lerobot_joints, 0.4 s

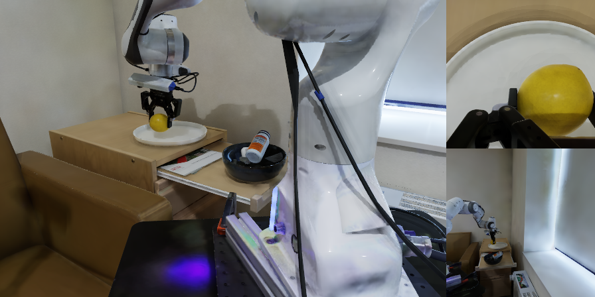R joints 25 56 -3 -77 8 141 41, 708 302 103, 12 10 -99, 42 90 14, 62. Camera -412 173 412, 94 -7 -34, -7 -100 0
{"j1.pos": 25.0, "j2.pos": 55.8, "j3.pos": -3.1, "j4.pos": -77.0, "j5.pos": 8.5, "j6.pos": 140.7, "j7.pos": 40.7, "grip.pos": 74}

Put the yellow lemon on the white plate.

{"j1.pos": 27.1, "j2.pos": 62.7, "j3.pos": -5.3, "j4.pos": -66.4, "j5.pos": 6.9, "j6.pos": 136.6, "j7.pos": 44.6, "grip.pos": 26}
